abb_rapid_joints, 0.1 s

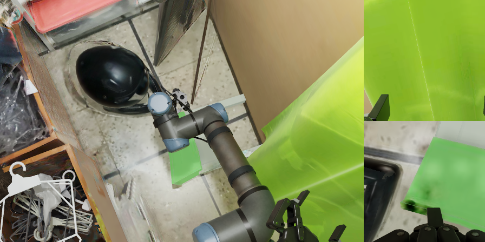R joints 91 -73 100 -121 -93 78, 589 -76 133, 6 -6 -100, -98 -21 -4, 0. L joints -138 -84 -34 -82 77 13, 128 -240 942, 43 -84 -33, -90 -41 -15, 88. Camera 207 18 1808, 20 -9 -98, -39 -92 0
T_ROB_R: MoveAbsJ [90.5,-72.6,99.7,-120.5,-93.4,78.0], vmax, fine, tool0;
T_ROB_R: g_MoveTo 0.3;
T_ROB_L: MoveAbsJ [-138.2,-84.1,-33.8,-81.7,76.6,12.7], vmax, fine, tool0;
T_ROB_L: g_MoveTo 87.6;

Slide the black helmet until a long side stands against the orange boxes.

T_ROB_R: MoveAbsJ [89.0,-71.4,98.2,-120.7,-92.4,75.7], vmax, fine, tool0;
T_ROB_R: g_MoveTo 0.0;
